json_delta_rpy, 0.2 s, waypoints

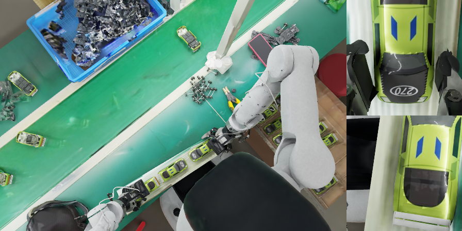R 157 -141 22, -9 75 -65, 99 0 -13, 115. L 214 232 25, -6 -50 -86, -99 11 0, 58. Camera 244 13 1168, 12 -10 -99, -64 -77 0

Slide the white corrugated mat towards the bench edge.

{"right": {"position": {"x": -7.8, "y": -4.1, "z": -3.9}, "rotation": {"roll": -0.9, "pitch": 1.1, "yaw": 0.4}, "grip": 0.93}, "left": {"position": {"x": 0.2, "y": -0.1, "z": 0.1}, "rotation": {"roll": -0.1, "pitch": 0.0, "yaw": 0.0}, "grip": 0.81}}
